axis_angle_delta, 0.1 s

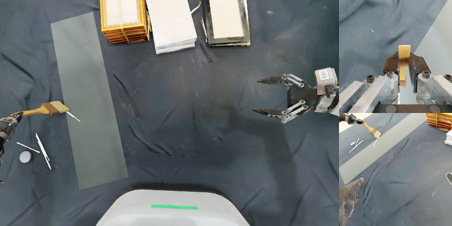R 400 -233 309, 18 90 -41, 90 -32 -31, 101. L 355 643 162, 65 28 -70, 71 -55 44, 11. Camera 302 -1 701, 11 4 -99, 1 -100 -4

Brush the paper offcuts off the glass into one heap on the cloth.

right rotation: -0.49 0.79 -0.36 0.1; gripper: 10.1
left position: -3.0 1.9 -0.8; rotation: 0.18 0.95 0.24 1.2; gripper: 0.0
